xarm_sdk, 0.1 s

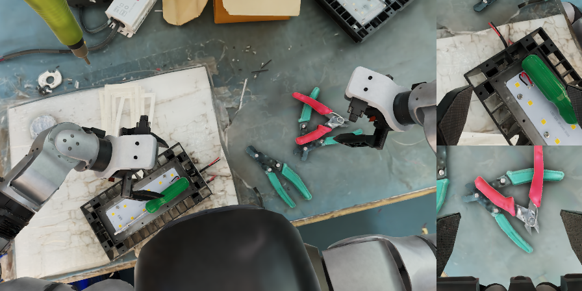R 210 -257 87, 25 40 -88, 79 -62 -6, 82. L 193 75 81, -24 -63 -73, -96 27 8, 82. Camera 93 0 663, 20 -5 -98, -23 -97 0
right.set_servo_cartesian([209.7, -257.0, 87.1, -176.1, -27.9, 50.1])
right.set_gripper_position(850)
left.set_servo_cartesian([192.5, 75.1, 80.9, 173.6, -42.3, -101.3])
left.set_gripper_position(845)

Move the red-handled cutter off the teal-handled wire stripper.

right.set_servo_cartesian([218.0, -257.5, 80.3, -177.2, -21.6, 54.8])
left.set_servo_cartesian([202.9, 109.2, 85.6, 173.6, -43.7, -93.2])
left.set_gripper_position(850)
